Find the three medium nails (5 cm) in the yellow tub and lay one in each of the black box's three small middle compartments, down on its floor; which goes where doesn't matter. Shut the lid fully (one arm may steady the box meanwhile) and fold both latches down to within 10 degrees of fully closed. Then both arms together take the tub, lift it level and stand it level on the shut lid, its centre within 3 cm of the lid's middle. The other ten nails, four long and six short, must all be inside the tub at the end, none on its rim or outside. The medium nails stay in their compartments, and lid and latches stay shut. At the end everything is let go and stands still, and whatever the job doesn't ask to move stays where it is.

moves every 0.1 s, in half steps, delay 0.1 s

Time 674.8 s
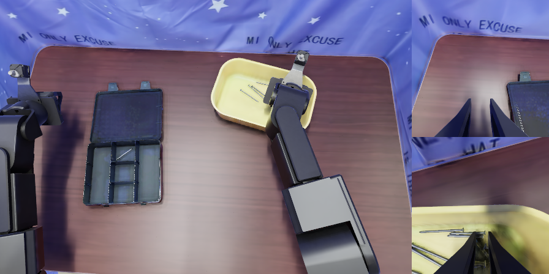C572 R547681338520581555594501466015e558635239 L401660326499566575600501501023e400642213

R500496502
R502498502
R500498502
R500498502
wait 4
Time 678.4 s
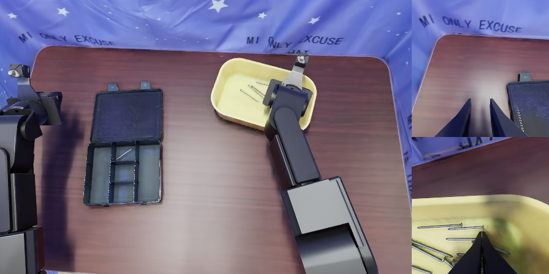C572 R545680334520583551594500465000e558636238 L401660326499566575600501501023e400642213

R482384509512488493500
R480372507514486491500
R487408513516490493500
R499446518514496497500
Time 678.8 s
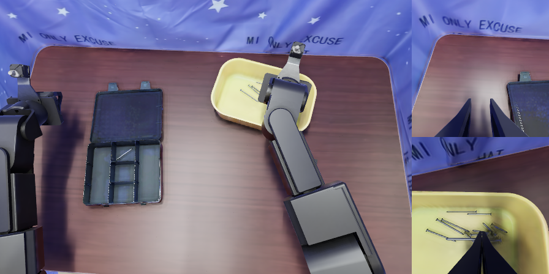C572 R539664333517581556596499472000e560635237 L401660326499566575600501501023e400642213

R511474513506500498500
R513476513506500496500
R513476513506500496500
R513478513506500498500
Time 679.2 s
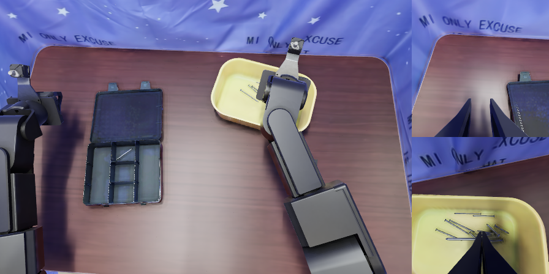C572 R540663333518581556596499472000e560635237 L401660326499566575600501501023e400642213

R511480513
R505482510
R501482510
R500486508
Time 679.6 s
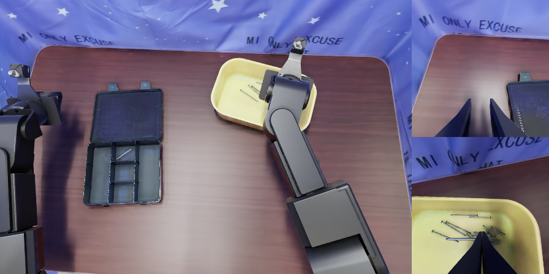C572 R541662333518580557596498472000e561635237 L401660326499566575600501501023e400642213

R500490506
R500496502
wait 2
R490498501500498498500e498498502
R462498500502488494500e492498506
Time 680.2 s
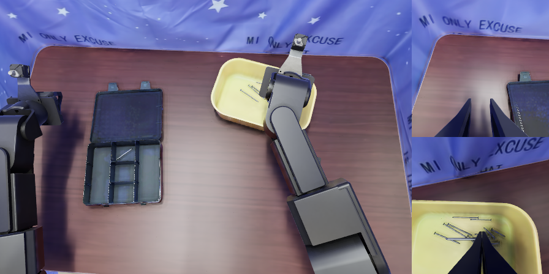C572 R541661334519580557596498472000e561634238 L401660326499566575600501501023e400642213

R422496498503476490500e484498509
R381496489505466486500e475498513
R345494481509456483500e465496516
R310492467509446481500e453496519
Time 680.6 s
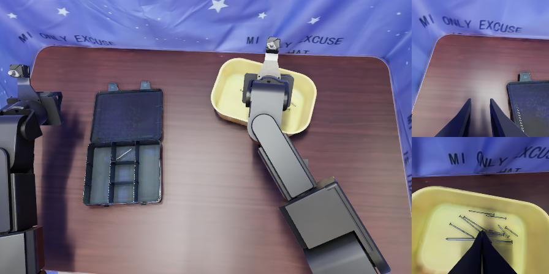C572 R523661332514576563599488492000e558633240 L401660326499566575600501501023e400642213

R295494448511440481500e447496519
R294498428511438481500e447496519
R298504407511436481500e447494517
R306506393513436481500e445494515
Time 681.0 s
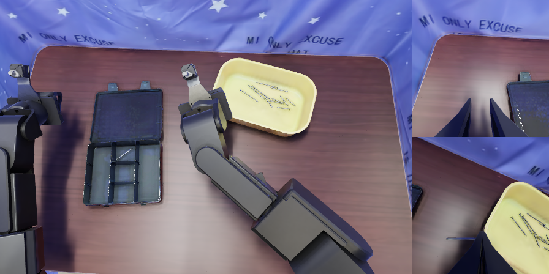C572 R485663319497571571590472532000e550632244 L401660326499566575600501501023e400642213

R323506384513438483500e445494513
R345510381511442485500e448494509
R373508385509448489500e454496507
R398506400510458491500e460496506
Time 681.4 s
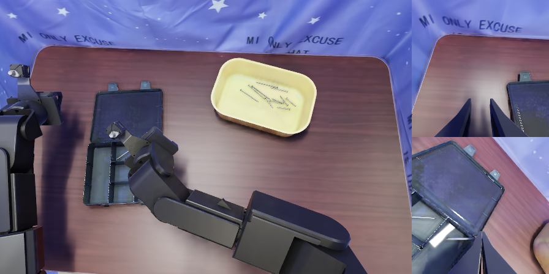C572 R455666296476567570566459562000e542631246 L401660326499566575600501501023e400642213

R425502422508468494500e468496504
R449498451504480498500e476496503
R475492481502492502500e486498503
R484490497
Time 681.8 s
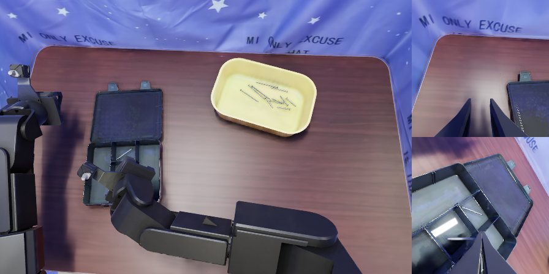C572 R447668286469566568555454570000e538631246 L401660326499566575600501501023e400642213

R486488499
R488490497
R488490497
R488492497
R488492499
R492494498
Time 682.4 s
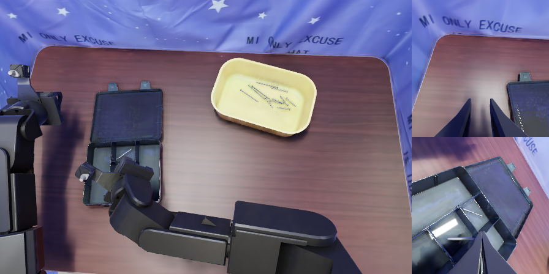C572 R446667286468566568555455570000e538631246 L401660326499566575600501501023e400642213

hold
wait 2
R504500506
R507498510
R508512506
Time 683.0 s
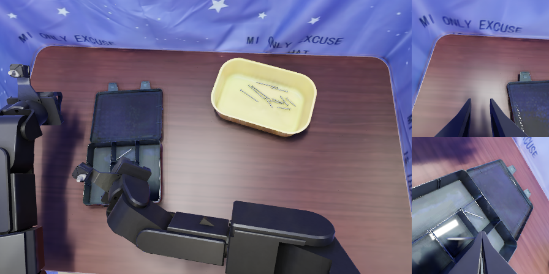C572 R445666286467565568555454570000e537631247 L401660326499566575600501501023e400642213

R508528500
R508536496
R512544495496504496500
R509544489494502496500
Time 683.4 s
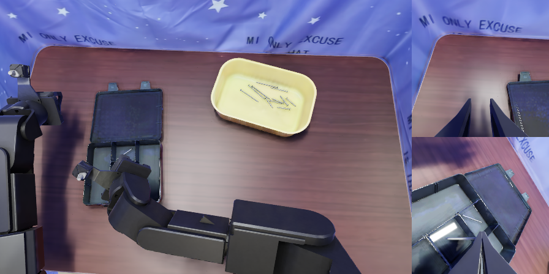C572 R445667288466563569555454569000e537631247 L401660326499566575600501501023e400642213

R509542487494502496500
R507534488
R505532488
R503530486
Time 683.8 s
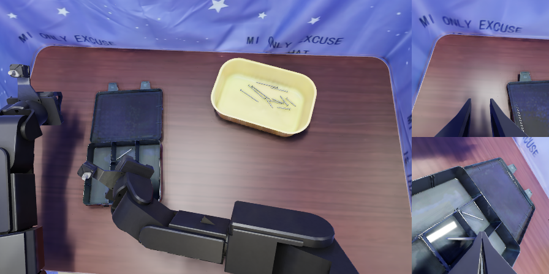C572 R446671288467564569555454569000e537631246 L401660326499566575600501501023e400642213

R503528486
R501524484
R501522484
R501520484496500498514
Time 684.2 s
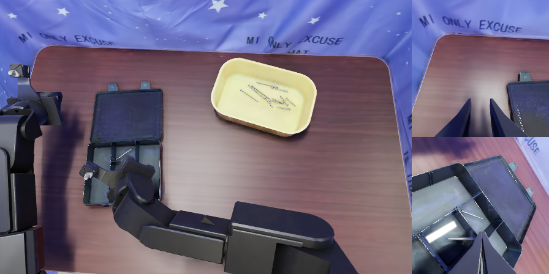C572 R446672288467564569555453569000e537632245 L401660326499566575600501501023e400642213

R501520484496500498511
R499514488498500500508
R500506496
R500478502
